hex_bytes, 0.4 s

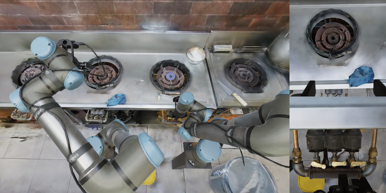R 228 1041 393, 0 100 0, 100 0 -2, 1. L -345 635 522, 1 89 45, 100 0 -2, 88. Camera 1051, 0 87 49, 100 0 0

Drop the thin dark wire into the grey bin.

C045225EA8007F273DD21800800800800800800000
